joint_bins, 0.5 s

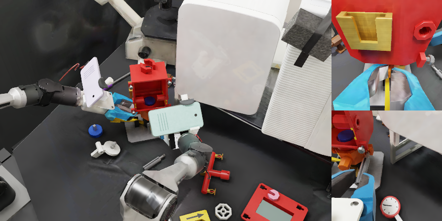R joints 4 100 -57 83 40 25, 452 -74 99, 57 62 -54, 74 -67 0, 14. L joints -8 92 -54 -78 29 -128, 447 57 95, 62 -60 -50, -70 -72 0, 10. Camera -191 -482 1119, 53 34 -78, 54 -84 0

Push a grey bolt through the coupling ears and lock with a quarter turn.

129 130 125 127 128 130 0 128 128 128 128 128 128 0
